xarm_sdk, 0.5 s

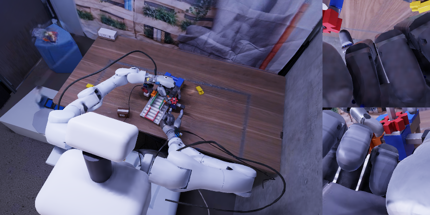R 462 -99 119, 96 2 29, -13 -87 48, 65, tips -59 -126 242, -54 -204 242, -19 -136 143, 4 -133 146, 21 -137 140. L 526 -69 123, -24 -42 -87, 73 -67 12, 51, tips -86 135 218, -86 197 218, -35 142 113, -14 142 110, 7 145 107. Camera -170 -242 1221, 48 18 -86, 34 -94 0
right.set_servo_cartesian([461.9, -99.0, 119.3, 58.9, -55.9, 117.8])
right.set_gripper_position(582)
right.move_thumb(-58.6, -126.2, 241.6)
right.move_index(-54.4, -204.4, 241.6)
right.move_middle(-18.9, -135.5, 143.4)
right.move_ring(4.3, -132.6, 146.3)
right.move_little(21.1, -136.9, 139.7)
left.set_servo_cartesian([525.8, -69.3, 123.4, 172.0, 28.1, 43.9])
left.set_gripper_position(459)
left.move_thumb(-86.2, 135.5, 217.5)
left.move_index(-85.7, 197.4, 217.7)
left.move_middle(-35.1, 141.8, 113.4)
left.move_ring(-13.9, 141.7, 109.6)
left.move_little(7.1, 145.1, 107.1)

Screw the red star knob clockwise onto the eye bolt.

right.set_servo_cartesian([462.0, -99.1, 119.4, 59.1, -56.0, 117.6])
right.set_gripper_position(594)
right.move_thumb(-58.6, -126.7, 241.6)
right.move_index(-54.2, -204.1, 241.7)
right.move_middle(-18.9, -135.4, 143.7)
left.set_servo_cartesian([519.2, -64.8, 123.4, 170.4, 31.0, 63.3])
left.set_gripper_position(490)
left.move_thumb(-86.2, 135.6, 217.5)
left.move_index(-85.7, 197.3, 217.7)
left.move_middle(-35.1, 141.7, 113.6)
